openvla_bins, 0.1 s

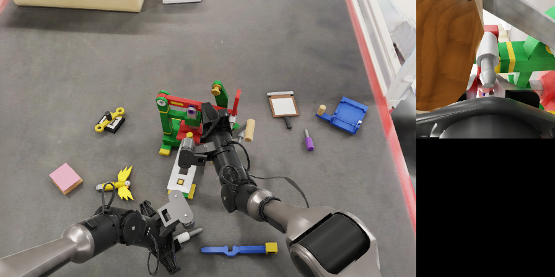R -4 -64 802, -25 -82 52, -8 55 83, 22. L -77 228 769, 35 37 86, -46 -73 50, 38. Camera 795, 0 -56 -83

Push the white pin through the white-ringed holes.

128 128 128 128 128 128 0 130 129 129 128 128 128 111
